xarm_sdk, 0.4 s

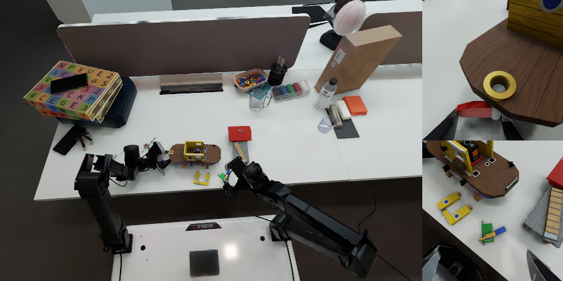R 208 -140 120, 58 43 -69, 59 -81 -1, 87. L 365 133 19, 44 -80 -42, -88 -48 0, 40. Camera -124 -36 981, 50 -3 -87, -7 -100 -1
right.set_servo_cartesian([208.1, -140.2, 120.0, -179.5, -46.7, 35.9])
right.set_gripper_position(845)
left.set_servo_cartesian([365.2, 133.1, 19.0, 179.8, -65.3, -61.0])
left.set_gripper_position(392)

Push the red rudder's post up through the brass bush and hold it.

right.set_servo_cartesian([207.9, -140.3, 119.8, -179.5, -46.7, 35.8])
right.set_gripper_position(846)
left.set_servo_cartesian([365.7, 133.0, 35.9, 180.8, -65.7, -62.0])
left.set_gripper_position(281)
